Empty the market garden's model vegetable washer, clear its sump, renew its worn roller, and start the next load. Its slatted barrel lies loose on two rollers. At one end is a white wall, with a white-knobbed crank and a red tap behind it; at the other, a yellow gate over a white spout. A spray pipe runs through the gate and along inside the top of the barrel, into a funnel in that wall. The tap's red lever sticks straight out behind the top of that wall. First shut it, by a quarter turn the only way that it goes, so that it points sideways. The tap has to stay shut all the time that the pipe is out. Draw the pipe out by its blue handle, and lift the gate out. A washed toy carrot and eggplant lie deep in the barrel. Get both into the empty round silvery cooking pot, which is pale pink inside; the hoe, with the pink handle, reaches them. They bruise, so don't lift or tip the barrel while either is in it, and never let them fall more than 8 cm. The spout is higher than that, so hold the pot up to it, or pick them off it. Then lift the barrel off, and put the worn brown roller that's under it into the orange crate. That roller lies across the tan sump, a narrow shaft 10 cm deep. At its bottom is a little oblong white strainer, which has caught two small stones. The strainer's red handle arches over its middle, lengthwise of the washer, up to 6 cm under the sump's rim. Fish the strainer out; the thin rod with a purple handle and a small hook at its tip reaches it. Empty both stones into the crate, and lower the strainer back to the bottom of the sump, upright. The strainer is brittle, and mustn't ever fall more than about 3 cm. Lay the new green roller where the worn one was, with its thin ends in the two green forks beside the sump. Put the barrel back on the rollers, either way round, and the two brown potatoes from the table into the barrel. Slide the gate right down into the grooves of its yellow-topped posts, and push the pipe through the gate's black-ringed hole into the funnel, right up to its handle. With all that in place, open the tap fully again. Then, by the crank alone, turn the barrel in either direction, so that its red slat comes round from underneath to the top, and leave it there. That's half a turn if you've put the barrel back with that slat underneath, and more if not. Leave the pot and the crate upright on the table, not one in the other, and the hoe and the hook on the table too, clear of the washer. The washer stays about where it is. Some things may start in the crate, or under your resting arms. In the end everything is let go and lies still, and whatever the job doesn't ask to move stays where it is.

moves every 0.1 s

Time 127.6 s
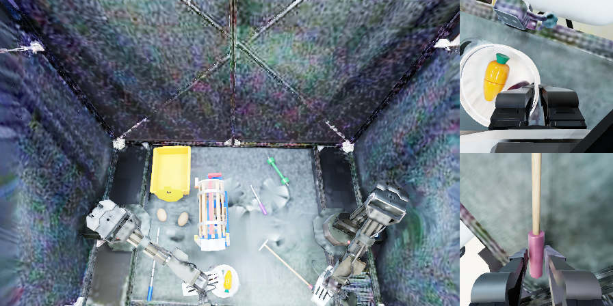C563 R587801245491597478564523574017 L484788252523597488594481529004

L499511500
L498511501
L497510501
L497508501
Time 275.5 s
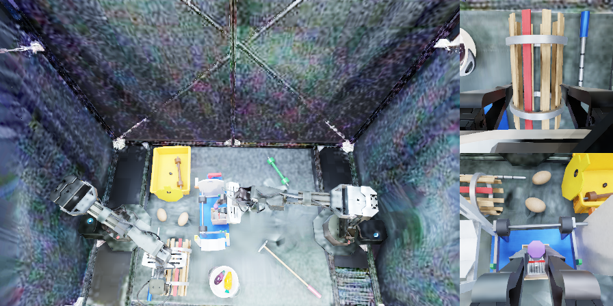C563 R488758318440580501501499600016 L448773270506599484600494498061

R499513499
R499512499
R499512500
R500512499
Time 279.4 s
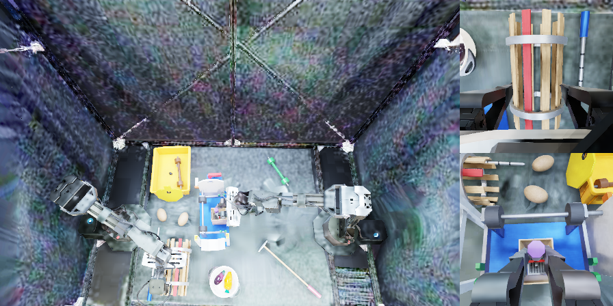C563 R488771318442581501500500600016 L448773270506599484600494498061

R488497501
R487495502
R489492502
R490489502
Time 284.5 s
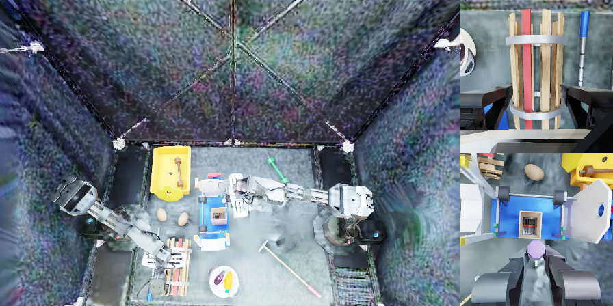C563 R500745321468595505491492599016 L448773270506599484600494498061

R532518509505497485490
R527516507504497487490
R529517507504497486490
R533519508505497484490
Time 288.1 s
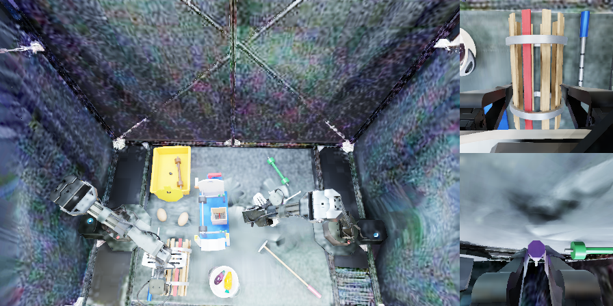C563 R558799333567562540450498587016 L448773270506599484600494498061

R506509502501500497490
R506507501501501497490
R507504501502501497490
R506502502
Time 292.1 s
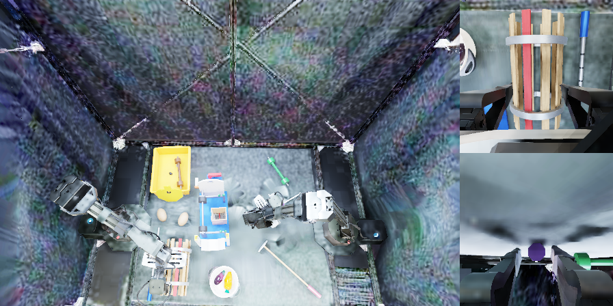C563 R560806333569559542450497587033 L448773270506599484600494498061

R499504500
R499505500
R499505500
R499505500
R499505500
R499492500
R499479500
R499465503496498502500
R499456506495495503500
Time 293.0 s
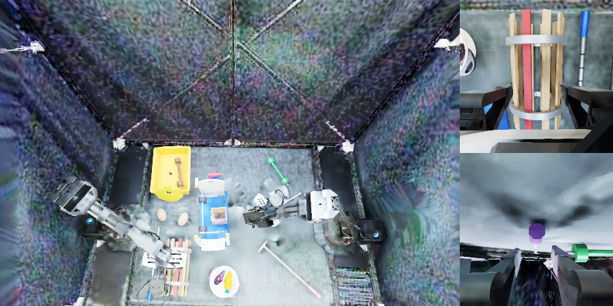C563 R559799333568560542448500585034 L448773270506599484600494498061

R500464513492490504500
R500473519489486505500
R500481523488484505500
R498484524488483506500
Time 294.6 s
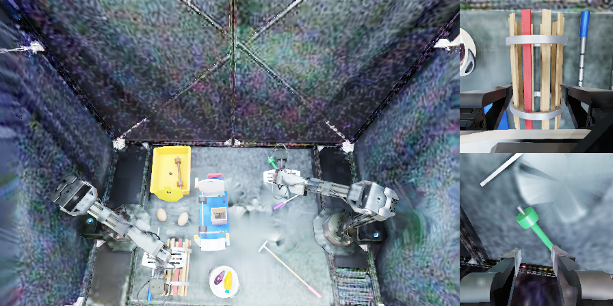C563 R562782360515591538401515505034 L448773270506599484600494498061

R498493524495480507500
R498494524495481507500
R498494523497481508500
R498495523497481508500
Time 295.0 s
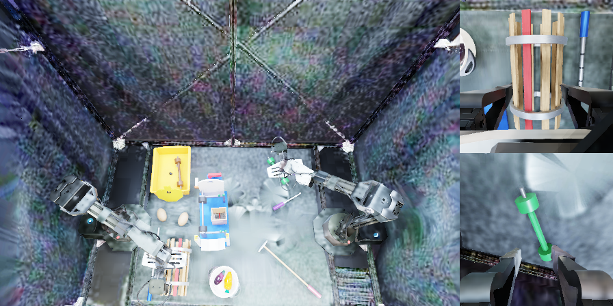C563 R562781367501594533403509478034 L448773270506599484600494498061

R498496522498481508500
R498497522499482508500
R498502521500485508500
R498507518501488507500
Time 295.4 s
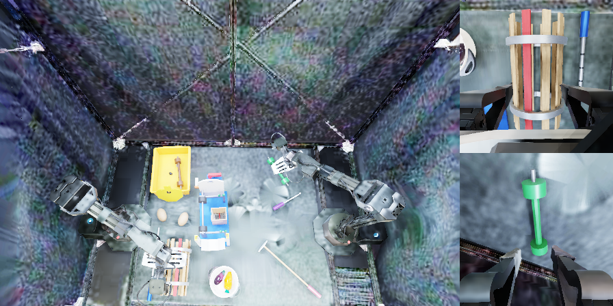C563 R563782373488595529410502456034 L448773270506599484600494498061

R497509514501491505500
R497511510501496504500
R497510506501499503500
R497509505
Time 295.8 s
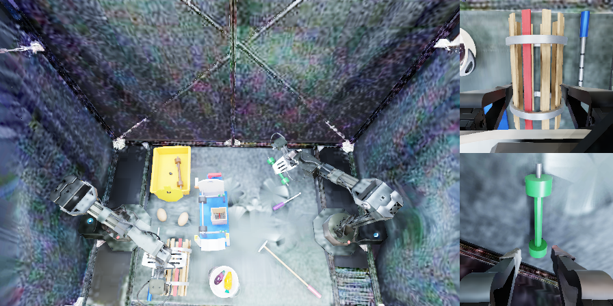C563 R563786375484595528413500451034 L448773270506599484600494498061

R497508505
R498507506
R498508505
R498506505
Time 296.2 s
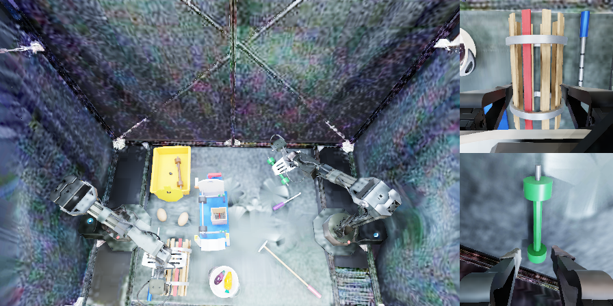C563 R563789375484595528413500451034 L448773270506599484600494498061

R498503505
R498501505
R498499506
R498499505
R498499505
R498498505
R498499506
R498498506
R498498506
R498499505
R498498506
R498498505
R498498506
R498498505
R498498506
R498499505
R498498505
R498498505
R498498505
R498498505
R498498505
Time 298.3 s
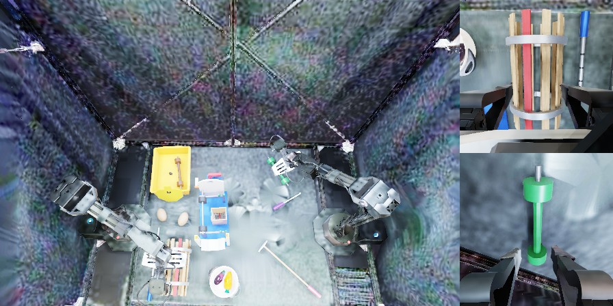C563 R563790375484595528413500450034 L448773270506599484600494498061

R498498505
R498499504
R498499502
R498499502
R498499502
R498508503
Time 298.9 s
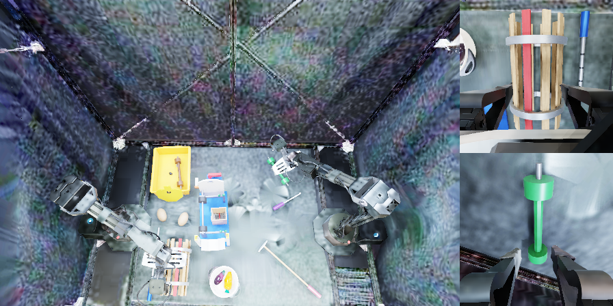C563 R563790376483594529413499451034 L448773270506599484600494498061

R497516505
R497515503
R499515502
R500514501
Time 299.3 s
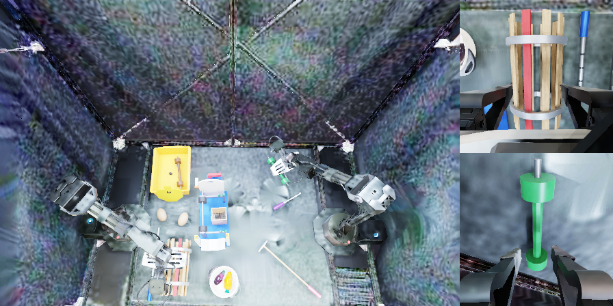C563 R562795377483594529413499451034 L448773270506599484600494498061

R501515501
R501512500
R500510500
R500509500
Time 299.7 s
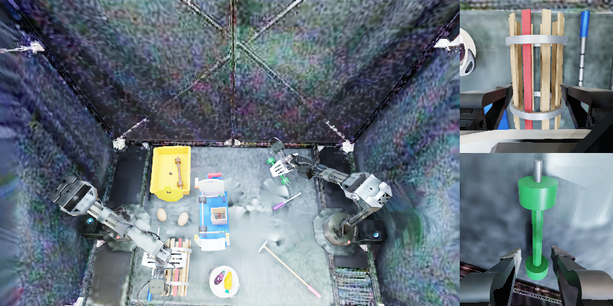C563 R562799377483594529413499451034 L448773270506599484600494498061

R500510500
R501510500
R501509499
R501506499
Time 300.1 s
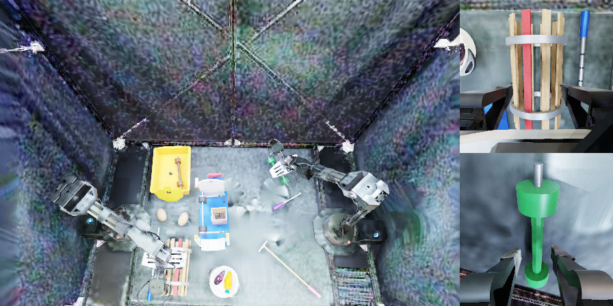C563 R562802377483594529413499451034 L448773270506599484600494498061

R501503500
hold
hold
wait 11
R500499500500499500466
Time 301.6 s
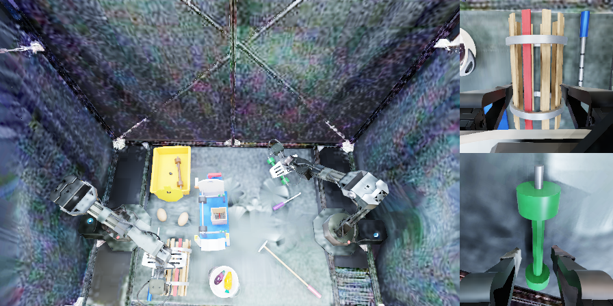C563 R562802377483594529413499451027 L448773270506599484600494498061

R500500500500499500466
R499500500500499500480
R499499500500500500489
R499499500500500500489
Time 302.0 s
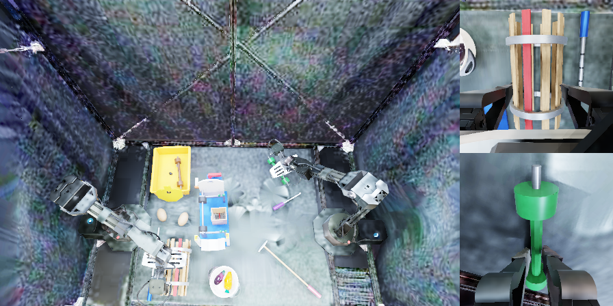C563 R562802377483594529413499451012 L448773270506599484600494498061

R499499500500499500489
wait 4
R500487500
R499476501
R496463500500501500490
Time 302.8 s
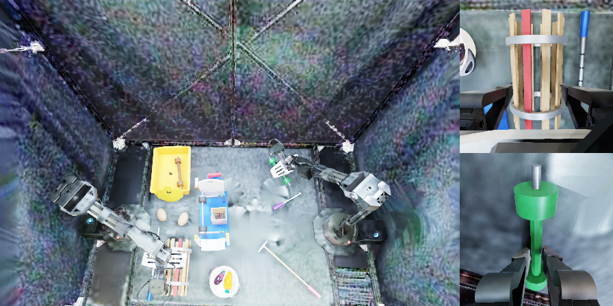C563 R563799376484595527413500451012 L448773270506599484600494498061

R491454499
R478454487499504499490
R464456475497507497490
R458464470498507497490
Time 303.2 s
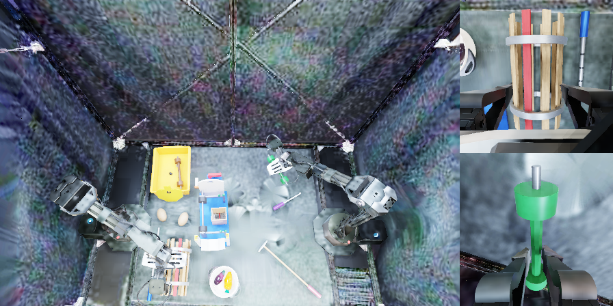C563 R557786371489596525409501458012 L448773270506599484600494498061

R461471471499506497490
R466476475500507497490
R476484484500504498490
R476485483500504497490
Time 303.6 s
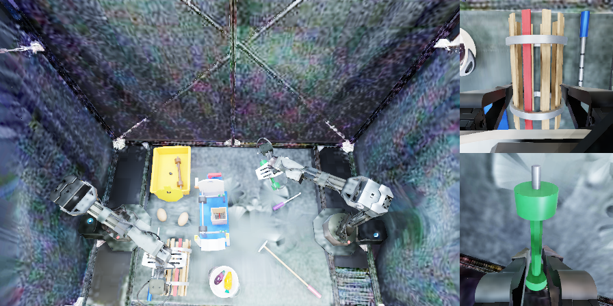C563 R547780363495597523406504465012 L448773270506599484600494498061

R473484480500507497490
R467482474501508497490
R474487479501504498490
R475487480501504498490
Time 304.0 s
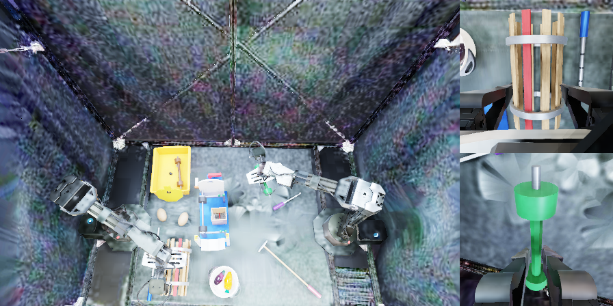C563 R539776355501597523404507474012 L448773270506599484600494498061

R473485479502507498490
R469482474502508497490
R475486479502505498490
R476485479503505499490
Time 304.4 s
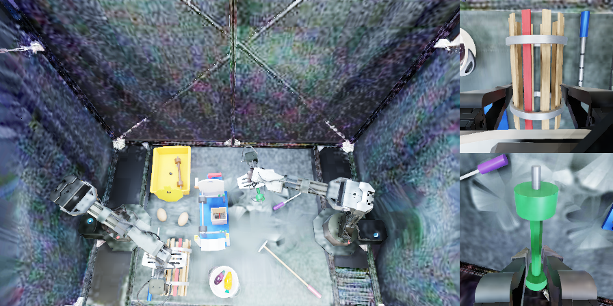C563 R531773348507597523402511483012 L448773270506599484600494498061

R474483479503507500490
R470481474503508499490
R477485479503505500490
R478485477503506500490
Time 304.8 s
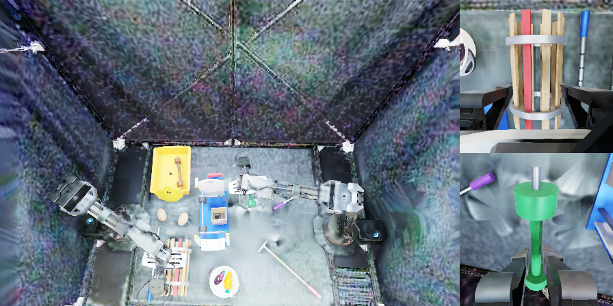C563 R523769340511596524401513492012 L448773270506599484600494498061

R477482475504508500490
R474479470504509500490
R480483476504505501490
R479483477504503503490
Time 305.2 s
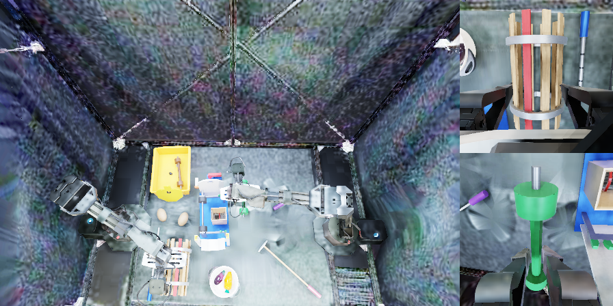C563 R516765332514596526401514502012 L448773270506599484600494498061

R476482477505503504490
R471480472505503505490
R479483478504501504490
R474486481504497506490
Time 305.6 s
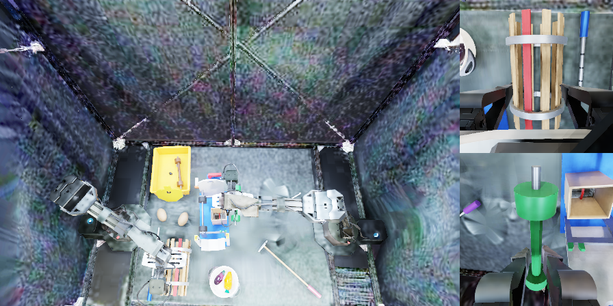C563 R508761324512595529401511504012 L448773270506599484600494498061

R469487486505494508490
R466488486505493509490
R475489488504495508490
R481497492503495506490
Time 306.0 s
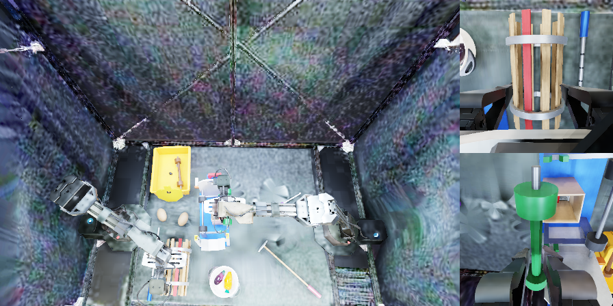C563 R499761321504594533400504499012 L448773270506599484600494498061

R486502495502496505490
R487505496502496505490
R491502496502497504490
R496503496502498502490
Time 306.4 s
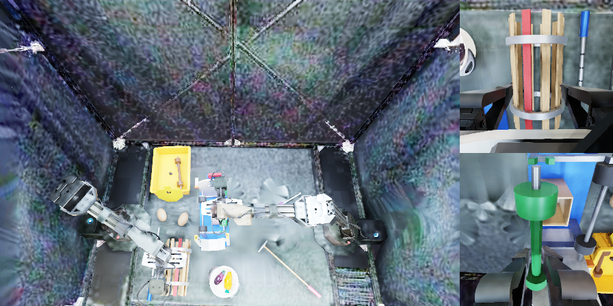C563 R496764320499594533400500496012 L448773270506599484600494498061

R499504496
R500504497
R500503497
R500502497
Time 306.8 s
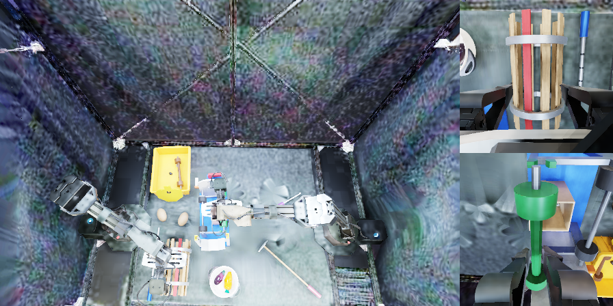C563 R496767320499594533400501495012 L448773270506599484600494498061

R499502497
R500500497
R500497497
R500495497
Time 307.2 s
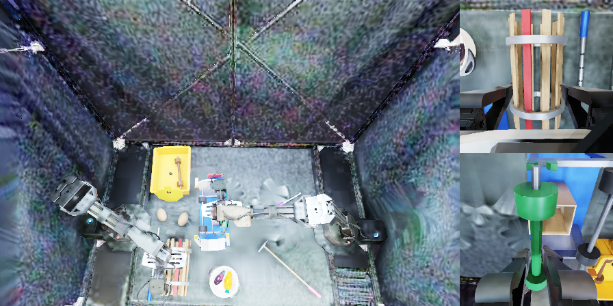C563 R496769320499594533400501495012 L448773270506599484600494498061

R500494497
R500493497
R499493497
R499493497
R500493497
R499493497
R499493497
R499493497
R499493497
R499493497
R499493497
R500493497
R499493497
R500493497
R499493497
R499493497
R500493497
R499493497
R499493497
R499493497
R499493497
R500493497
R499493497
R499495496
R498498495
R498501494503499501490
R498502494503499501490
